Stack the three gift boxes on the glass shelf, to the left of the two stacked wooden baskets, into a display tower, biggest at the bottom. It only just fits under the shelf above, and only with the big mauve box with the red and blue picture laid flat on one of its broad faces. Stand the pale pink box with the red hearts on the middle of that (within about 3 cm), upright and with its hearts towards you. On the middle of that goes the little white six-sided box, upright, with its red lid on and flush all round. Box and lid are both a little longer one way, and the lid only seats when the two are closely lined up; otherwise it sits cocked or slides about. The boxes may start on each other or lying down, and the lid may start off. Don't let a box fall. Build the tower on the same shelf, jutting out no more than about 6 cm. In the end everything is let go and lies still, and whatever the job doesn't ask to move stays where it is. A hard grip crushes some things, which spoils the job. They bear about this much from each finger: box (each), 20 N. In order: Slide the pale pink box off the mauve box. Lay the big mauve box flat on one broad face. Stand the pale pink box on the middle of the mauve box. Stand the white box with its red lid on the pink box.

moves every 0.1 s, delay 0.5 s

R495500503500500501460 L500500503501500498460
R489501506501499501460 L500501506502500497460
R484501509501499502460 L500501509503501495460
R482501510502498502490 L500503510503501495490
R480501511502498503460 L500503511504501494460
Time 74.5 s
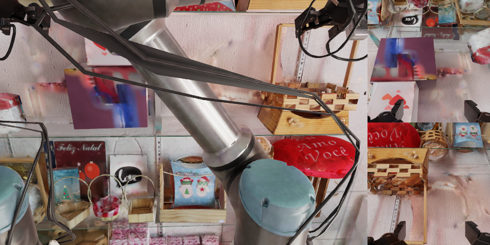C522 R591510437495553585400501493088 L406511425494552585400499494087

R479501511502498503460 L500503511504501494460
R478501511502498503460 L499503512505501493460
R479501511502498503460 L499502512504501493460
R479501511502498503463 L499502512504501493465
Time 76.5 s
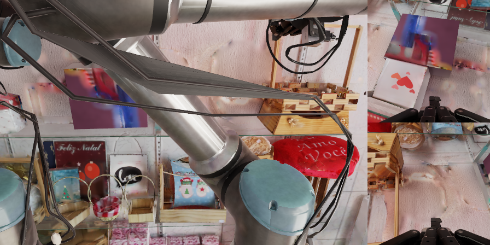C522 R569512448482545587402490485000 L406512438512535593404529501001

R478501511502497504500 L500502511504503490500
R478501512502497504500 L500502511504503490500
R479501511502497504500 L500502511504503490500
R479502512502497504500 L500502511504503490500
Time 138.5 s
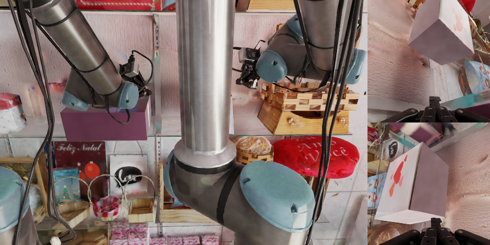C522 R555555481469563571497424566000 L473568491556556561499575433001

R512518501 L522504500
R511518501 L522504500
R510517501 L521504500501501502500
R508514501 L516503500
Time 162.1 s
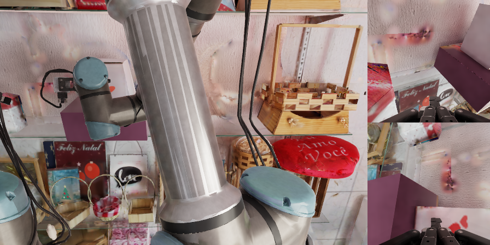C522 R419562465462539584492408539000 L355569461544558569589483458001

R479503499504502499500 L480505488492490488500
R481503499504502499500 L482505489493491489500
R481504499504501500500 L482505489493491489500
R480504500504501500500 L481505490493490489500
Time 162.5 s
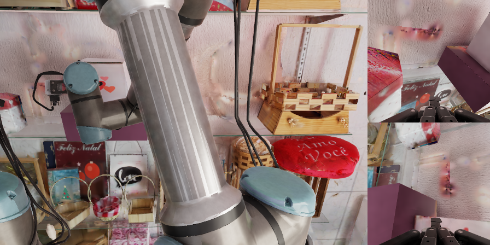C522 R415562464462536585492407536000 L351570459544557569590472467001

R479505500504501500500 L479505490492489488500
R482504500503501500500 L481505491493491489500
R481505501503501500500 L480505492493490489500
R481506501503501499500 L480506493493490488500
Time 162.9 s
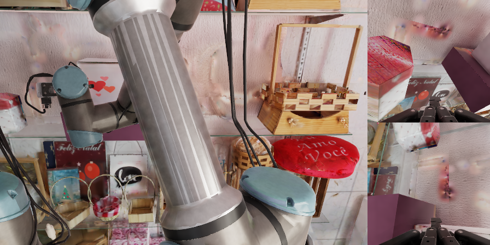C522 R409563464464534587492406533000 L346572456544558569589461476001

R480506501504501499500 L479506493492490488500
R481506501504501499500 L479506494493490488500
R481507501504501500500 L479506494492490488500
R480507502504502500500 L478506495492490488500
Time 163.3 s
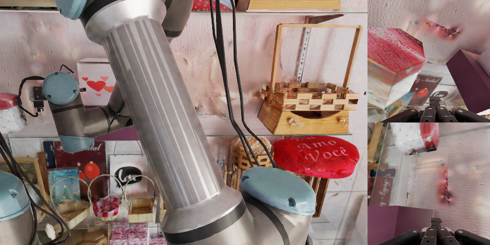C522 R405564464464531588492405531000 L342573454544558569586452486001

R479508502504502500500 L477506496492490488500
R481508502503502500500 L478506497493491489500
R481509502503501499500 L478506498494490488500
R481509502503501499500 L477506499495490488500
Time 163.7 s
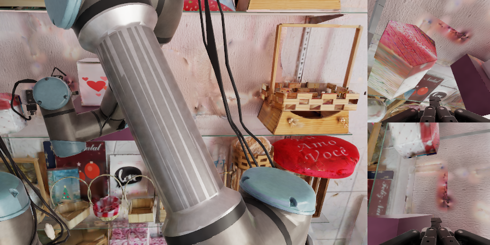C522 R400565464465529589492404528000 L337574452544557569582443496001

R480510503504501499500 L477506499495489487500
R481509503504501499500 L478506500496490488500
R481509503504501500500 L478506501497489487500
R481510503504501500500 L477506501498489487500
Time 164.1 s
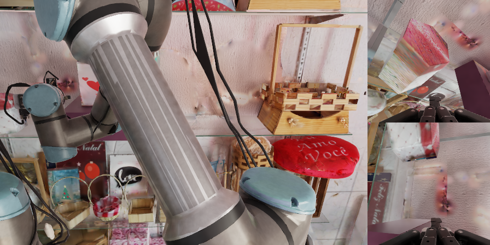C522 R394567464466526590493403525000 L332576452544557569576435506001

R481511503504502500500 L476506502499488486500
R483510503503502500500 L479505502499490488500
R485509503 L482504502500491489500
R487508503502501499500 L484504502500492490500
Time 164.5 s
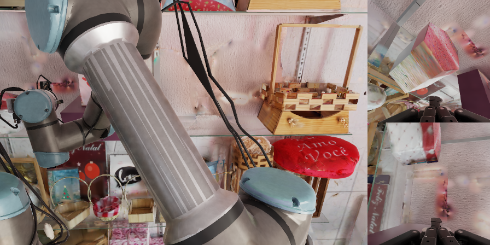C522 R390569464467524591492403522000 L327578452544556571568428515001

R491506503 L488503502500494492500
R494505502 L491502501500496494500
R491507503502501499500 L488503502501495492500
R488508503 L485504503501493490500
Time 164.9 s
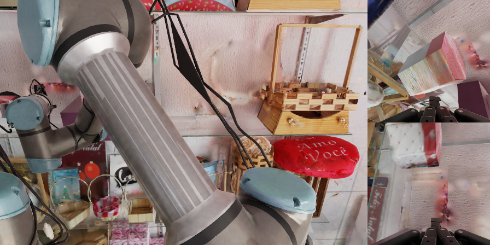C522 R385571465468521592493402519000 L322579452543552574558421521001

R485510504503501500500 L481504505502492488500
R484510504503501500500 L480505505502491488500
R483511504503501500500 L479505506502491487500
R483512504503501500500 L479505507502491486500
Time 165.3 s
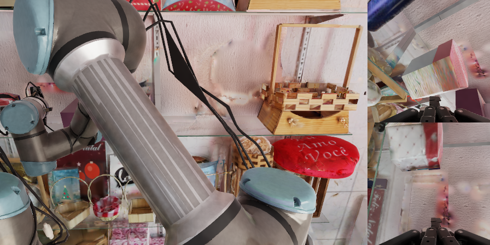C522 R382572465468520593492402518000 L319580453543549576552418524001

R482513505503501499500 L478506507502491485500
R483512505503501499500 L480505507502492486500
R483513505503501499500 L480506508502492486500
R483513505503502500500 L480506509503492486500
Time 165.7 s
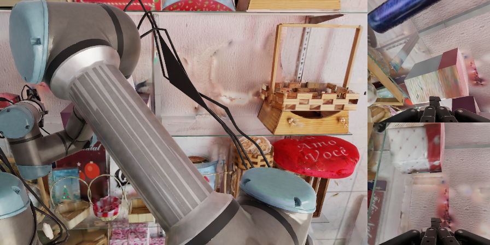C522 R378574466469518593492402516000 L315581454542543580542413525001

R482513505503502500500 L480506510503492485500
R483513505503502500500 L480506510503492485500
R483513505503501500500 L482506511503493486500
R484513505503501499500 L483506512503494487500
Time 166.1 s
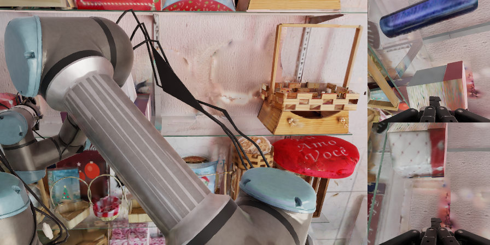C522 R374577466469516594492401514000 L310582456541537583529408527001

R485513505 L485506512503494488500
R486512505503501499500 L487506512502495489500
R488511505 L488505511502495489500
R491509504 L491504508501497492500
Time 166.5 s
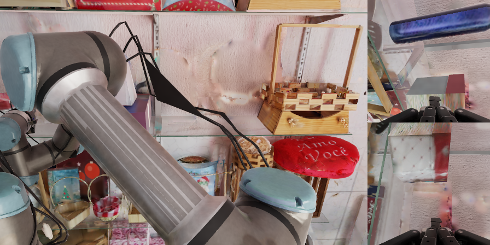C522 R369580467470513595492401511000 L305584459540530587516405526001

R492508503 L494503508502497494500
R493508503 L496503508502498495500
R493508503 L497503508502498496500
R493508503501501500500 L498503509502498496500
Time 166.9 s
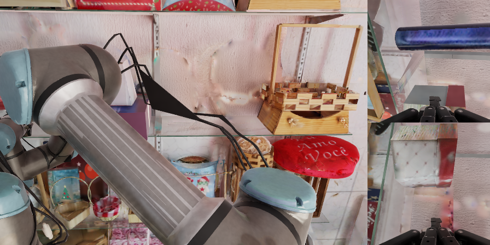C522 R365582468471511595492401509000 L302585462538524589505403524001

R494507503 L499502509502498496500
R494507503 L499502508502499496500
R495506503 L499502507501499497500
R496506503 L499502507501499497500
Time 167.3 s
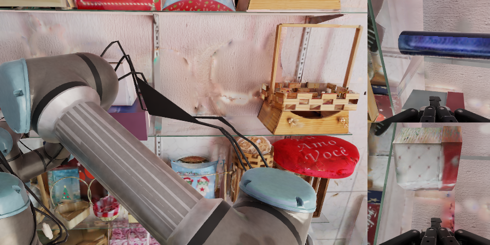C522 R363584469471510595492401508000 L300586464537521590499403523001

R496506503501501499500 L499502506
R497505503 L499501505501499498500
R497505502 L499501505
R497505502 L499501504501499498500
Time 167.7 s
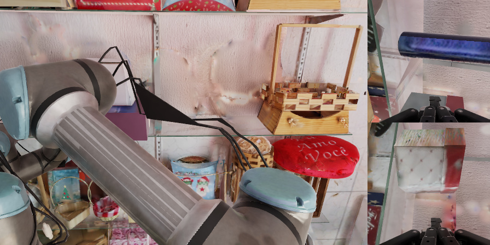C522 R361585469472509595492401507000 L300587466537518591496402521001

R498504502 L499501504
R498504502 L499501504
R498504502 L500501504
R498504502 L500501504501499500500
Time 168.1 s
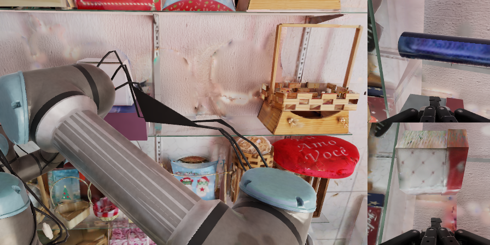C522 R360586470472509596492401507000 L300587468536517592494402520001

R498504502 L500501503
R498504502 L500501503
R498504502501500500500 L500501503501500500500
R498504502 L501501504501500499500
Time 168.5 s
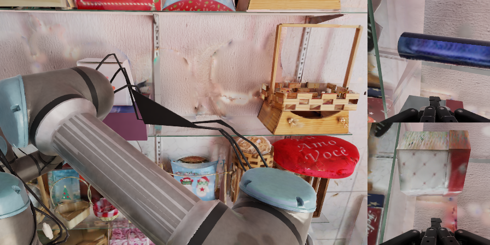C522 R359587470472509596492401506000 L299587469536516592492402520001

R498504502 L501501504
R499503502 L501500503
R500503502
R500502501
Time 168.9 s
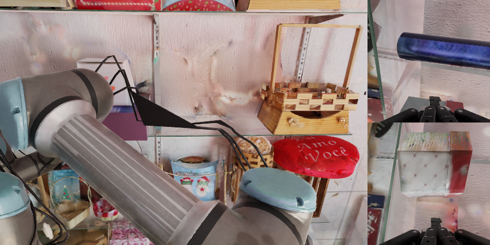C522 R359587470472508596492401506000 L300587470536515592492402519001

R501502501
R501502501
hold
hold
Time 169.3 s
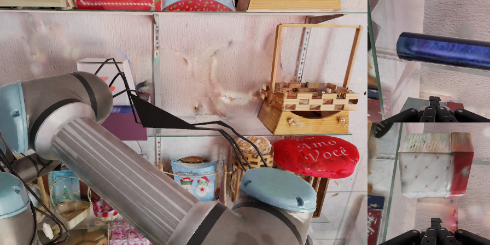C522 R358588470472508596492400506000 L300588471536514592492402519001

hold
hold
hold
R497500505 L503501504
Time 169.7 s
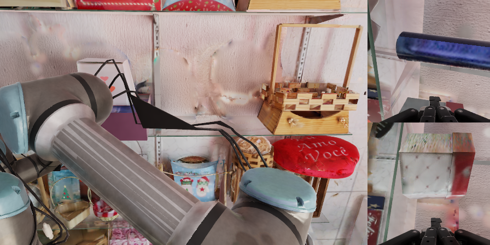C522 R358588470472508596492400506000 L300587471536514592491402518001

R494500510 L507502509
R490500514 L510503514
R488501516 L512503517
R488501517 L513503517
R488501516 L513503517
R489501515 L512502515
R490501514 L511502514
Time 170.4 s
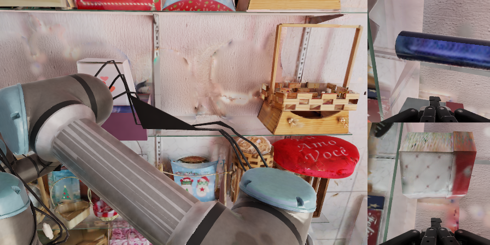C522 R357589472472508596492400506000 L301588472536514592492402518001

R490501512 L510502513
R491501511500500499500 L509502512
R493501508 L507502509
R493501507 L506501508
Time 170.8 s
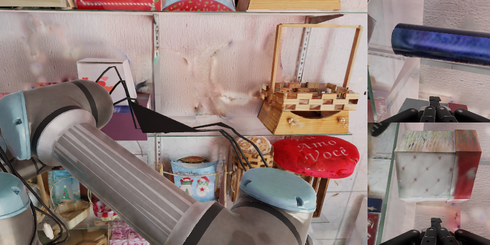C522 R354589476472508596492400506000 L304588476536514592492402518001

R493501506 L506501507
R493501505 L506501506
R493501505 L507501506
R493501505 L507501505
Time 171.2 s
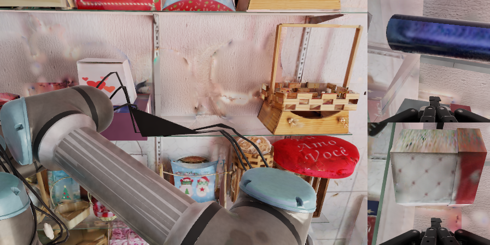C522 R352589479472508596492401505000 L306589479536514592492402518001

R494501504 L506502505
R494501504 L506502504
R495500503 L505501504
R495500503 L505501503
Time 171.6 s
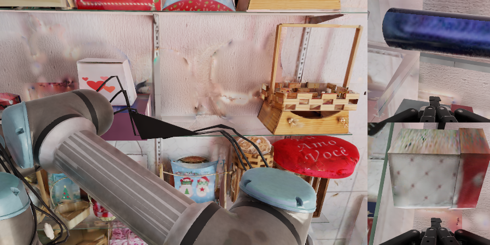C522 R351589480472508596491401505000 L307589480536514592492402518001

R496500503 L504501503
R496501503 L504501503
R496501503 L504501503
R496501502 L504501503
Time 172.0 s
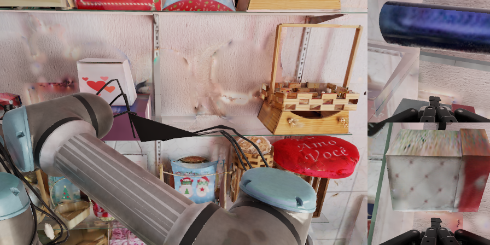C522 R350589481472508596491401505000 L309589481536514592492402518001

R496501502 L504501503
R496500502 L504501503
R496500502 L504501503
R496500502 L503501502
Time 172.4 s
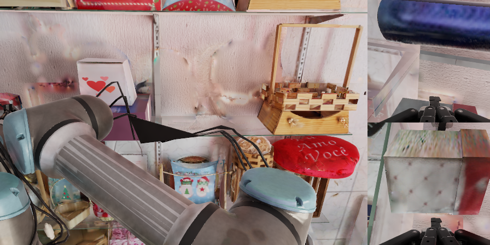C522 R349589482472508596491401505000 L310589482536514592492402518001

R496500502 L503500502
R496501501 L503500502
R497501501 L503500501
R497501501 L503500501
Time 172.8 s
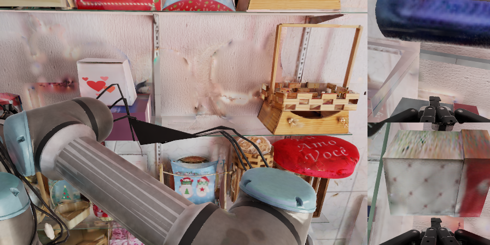C522 R348589482473508596491401505000 L311589483536514592492402518001

R498500500
hold
hold
hold
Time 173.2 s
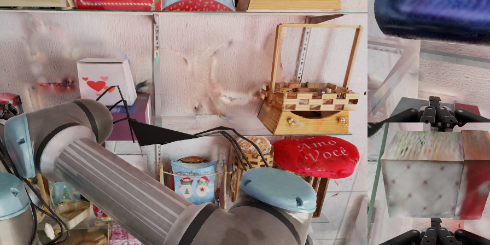C522 R347589483473508596491401505000 L311589483536514592492402518001

hold
R498500499
R498500499 L501499500
R498500499
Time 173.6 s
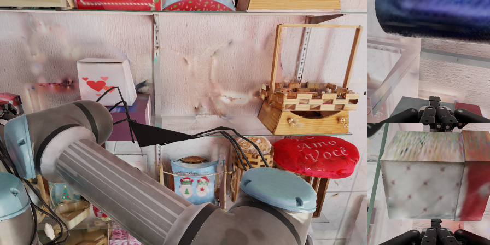C522 R347589483473508596491401506000 L312589483536514592491402518001

hold
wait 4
R500500501 L501500500
R499500501 L502500500
hold
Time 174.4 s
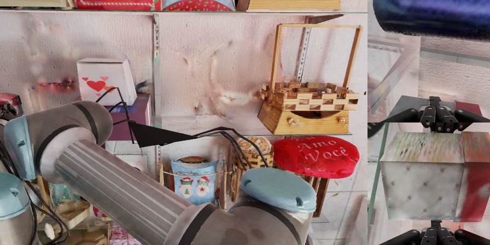C522 R346589483472508596491401506000 L312589483536514592491402518001

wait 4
R499500500
L501500500
hold
hold
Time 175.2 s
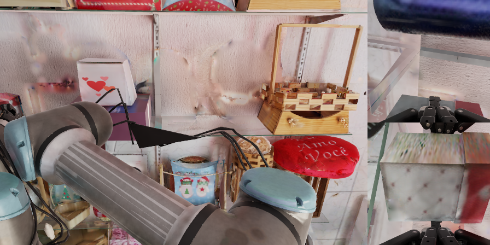C522 R346589483472508596491401506000 L313589483536514592491402518001

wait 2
R499489499 L501489500
R499478499 L501478500
R499478499 L501479500
R499480499 L501483500
R499486499 L501490500
R499492499 L501495500
R499495499 L501497500
R499496499
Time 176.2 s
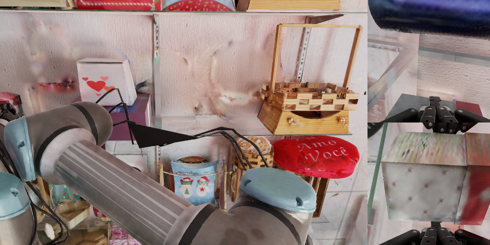C522 R346587483473508596491401506000 L313587483536514592492402518001

R499497499
R499497499
R499497499
R498497499
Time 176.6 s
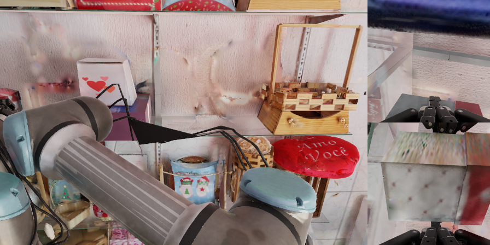C522 R346585483473508596491401506000 L313584483536514592492402518001

R506486493 L509489494
R514474487 L516478488
R521464481 L523467482
R526456476 L528460478501500500500
R529453474 L531457476
R530451472 L532455474501499499500
R531450472500498500500 L533454474
R531450472 L533454473
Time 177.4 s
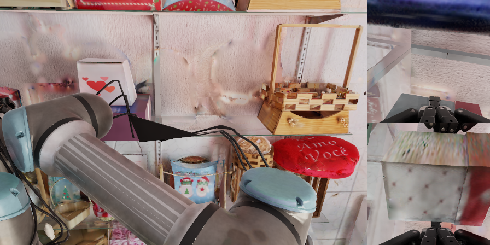C522 R348582482473508596491401506000 L315581482536514592491402519001

R531450472 L533454473500499499500
R531451472 L533454473
R531451473500498500500 L533455474500498500500
R530452473 L532455474
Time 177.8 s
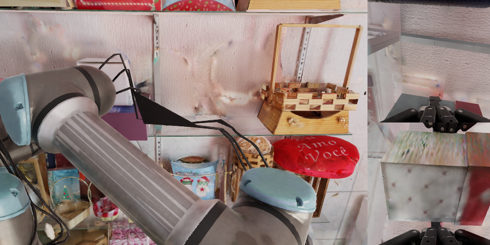C522 R355571476473508596491401506000 L322570476535514593491402518001

R530453474501498499500 L531456474
R529454474 L531457474500499500500
R529454474501497499500 L531457475500499499500
R529454474 L531457475
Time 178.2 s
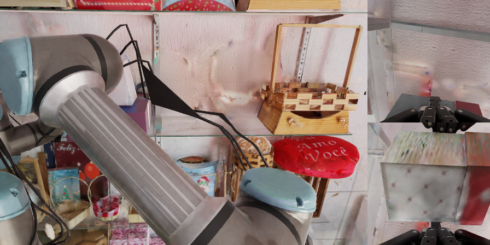C522 R363560470472508596490401506000 L330559470534513593490402518001

R529454474 L531457475500498499500
R529454475 L531457475
R530454475500498500500 L531457475
R530455475 L531457475
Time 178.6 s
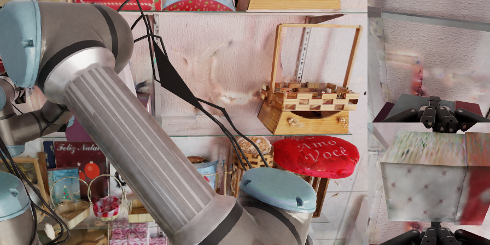C522 R370549465471508595490401505000 L337548464533513594490402517001

R528457476500497500500 L529460476500499499500
R526460477 L528462477
R525463479 L527465478
R525464479 L526467478500499499500
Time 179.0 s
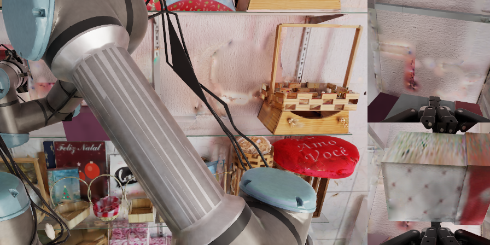C522 R377538459469508595489401505000 L344538458531513594489402517001

R526467479500498499500 L527469478
R527469478 L528471477500498500500
R526477480 L527478480
R525484483 L526485483
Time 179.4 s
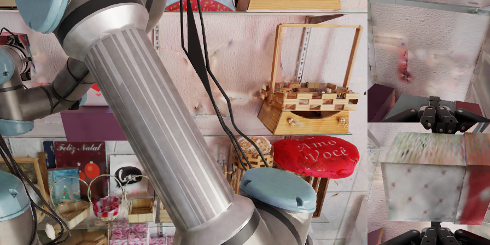C522 R384528454468508594489401505000 L351528452530513594489402517001

R524490485 L525491486
R523494488 L524495488
R523496491500498500500 L524497492
R523497494 L524498495
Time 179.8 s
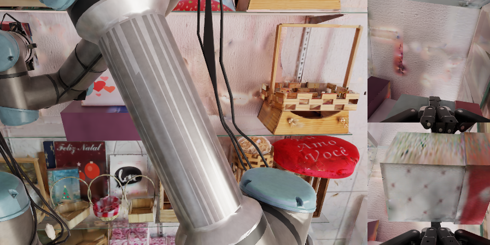C522 R390520449467508594489401504000 L357521447529513595488402517001

R524498496 L525499497
R522498498 L523500499500500499500
R522499499 L523500500
R523499500 L524500501
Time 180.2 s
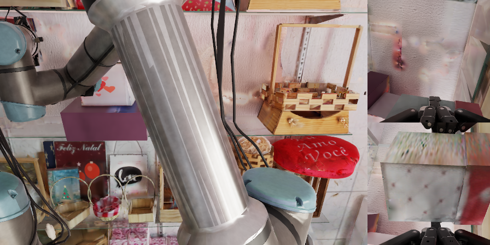C522 R396518446467508594488401504000 L363519443528513595488402517001

R523499501 L524500502
R522499502 L523500502
R522499502 L523500503
R523499502500499500500 L524500503500499500500
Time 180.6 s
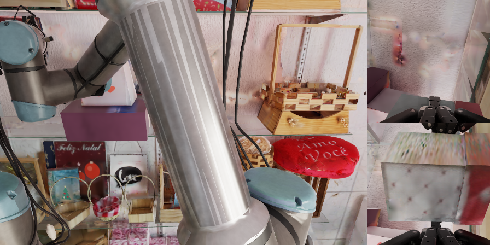C522 R402518445466508594488401504000 L369518443528513595488402517001

R523499502 L524500503
R522499502 L523500503
R522499503 L523500503
R523499503500498499500 L523500503
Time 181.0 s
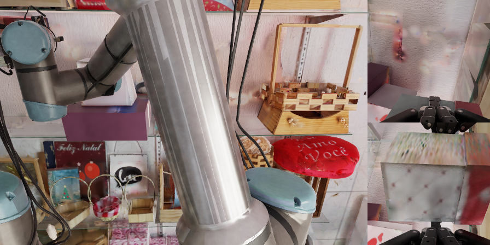C522 R408518446466508594488401504000 L375518444528513595487402517001

R523499503 L524500504
R522499502 L523500504
R522499502 L523501504
R523499502 L524501504
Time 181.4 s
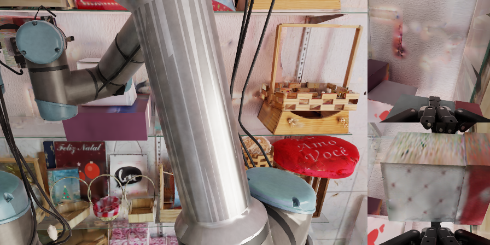C522 R412518447465508593488401504000 L379518444527513595487402517001

R523499503 L524501504
R522499502 L523500503
R522499503 L523500503
R523499502 L523500503500499499500
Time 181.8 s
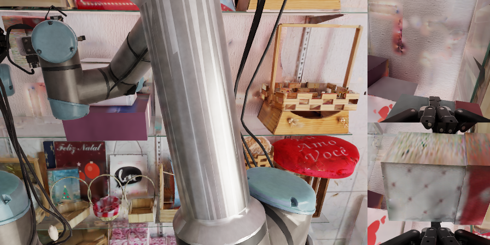C522 R418518448464509593487401504000 L385518445527513595487402517001

R523499503 L524500504
R522499502 L523500504
R522500502 L523500504
R522500502 L523500504
